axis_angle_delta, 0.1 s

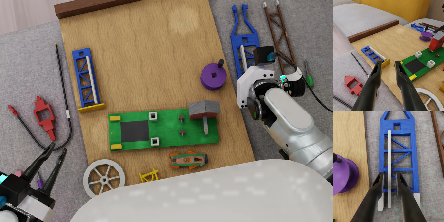R 354 -206 35, 62 -4 -79, -9 -100 -2, 17. L 255 196 152, 77 -59 -25, -61 -80 -1, 18. Camera 163 17 781, 19 -4 -98, -20 -98 0

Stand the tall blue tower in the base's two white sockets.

right position: 0.2 0.1 -0.1; rotation: 0.61 -0.79 0.09 0.2; gripper: 1.6
left gripper: 1.8
